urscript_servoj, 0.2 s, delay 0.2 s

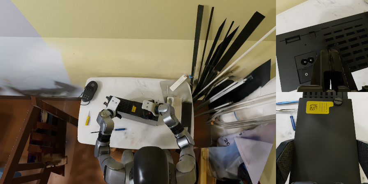R joints -49 -18 25 4 -3 51 60, 318 25 190, 18 71 -68, 97 -25 -1, 75. L joints -35 31 -1 -13 13 76 -56, 347 162 186, 58 -35 -74, -51 -86 0, 0. Camera 75 39 1193, 33 1 -94, 0 -100 -1
servoj([-0.8625, -0.3144, 0.4341, 0.0724, -0.0597, 0.8938, 1.0485]) # right
rq_move(22) # right
servoj([-0.6049, 0.5416, -0.0127, -0.2302, 0.2321, 1.3317, -0.9772]) # left
rq_move(255) # left

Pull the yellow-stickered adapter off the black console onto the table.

servoj([-0.9673, -0.3564, 0.4080, -0.0545, -0.0421, 1.0872, 1.1298]) # right
rq_move(70) # right
servoj([-0.5622, 0.5289, -0.0262, -0.2080, 0.2329, 1.3683, -0.9739]) # left
